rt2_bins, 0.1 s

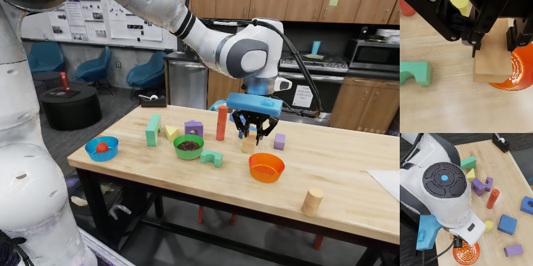R 478 -312 139, 2 -2 -100, 0 -100 2, 32. Camera -124 -427 505, 77 39 -50, 45 -89 2

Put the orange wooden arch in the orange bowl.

0 129 123 124 128 128 128 254
